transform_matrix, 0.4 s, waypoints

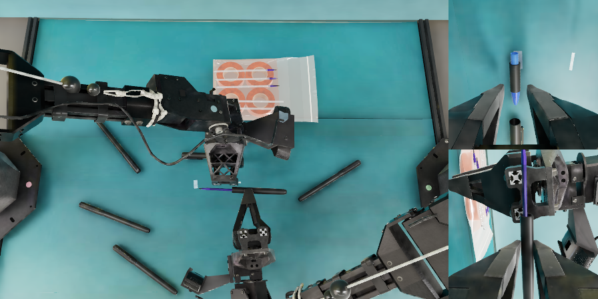R -32 -30 104, 99 10 1, -1 1 100, 9. L 66 -2 29, 0 -12 -99, -100 3 0, 18. Camera -167 7 801, 30 0 -95, 1 -100 0
right matrix: -0.101 -0.009 0.995 -0.032 0.995 0.008 0.101 -0.030 -0.009 1.000 0.008 0.104; gripper: 0.009
left matrix: -0.030 -1.000 -0.004 0.066 -0.993 0.030 -0.118 -0.002 0.118 0.001 -0.993 0.029; gripper: 0.018

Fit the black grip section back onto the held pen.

right matrix: -0.101 -0.009 0.995 -0.032 0.995 0.009 0.101 -0.030 -0.009 1.000 0.008 0.104; gripper: 0.000
left matrix: -0.029 -1.000 -0.002 0.069 -0.993 0.029 -0.118 -0.002 0.118 -0.001 -0.993 0.012; gripper: 0.020
